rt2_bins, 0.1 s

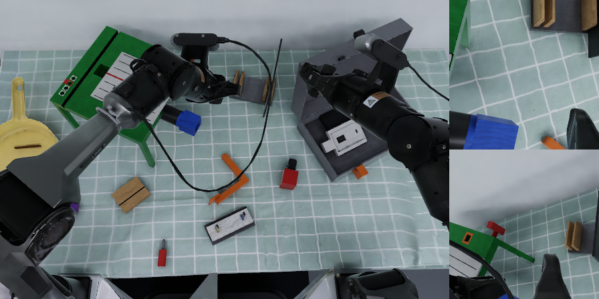R 350 -182 319, 77 38 -52, 3 -83 -55, 52. L 383 0 209, 37 -30 -88, -23 -95 23, 23. Camera 0 2 847, 37 -3 -93, -1 -100 3

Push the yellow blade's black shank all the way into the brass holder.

0 128 128 128 128 128 128 123 110 123 121 130 139 137 198
